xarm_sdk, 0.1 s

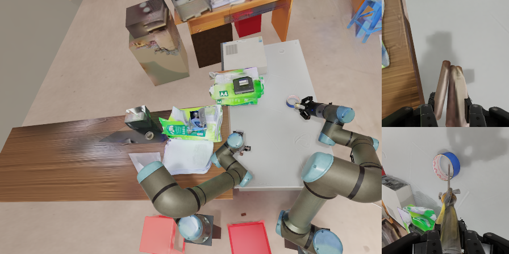R 728 -271 189, 60 47 -65, -76 5 -65, 26. L 478 72 106, 25 -4 -97, -15 -99 0, 40. Camera -21 18 1359, 45 27 -85, 12 -96 -24
right.set_servo_cartesian([728.3, -270.8, 188.7, -135.0, 22.5, -72.9])
right.set_gripper_position(253)
left.set_servo_cartesian([478.3, 72.4, 106.2, 179.8, -14.9, -8.8])
left.set_gripper_position(384)

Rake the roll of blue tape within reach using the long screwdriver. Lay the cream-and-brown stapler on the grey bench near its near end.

right.set_servo_cartesian([691.6, -276.1, 203.8, -134.9, 22.3, -72.1])
right.set_gripper_position(0)
left.set_servo_cartesian([491.1, 24.2, 73.1, 179.8, -14.9, -11.3])
left.set_gripper_position(4)
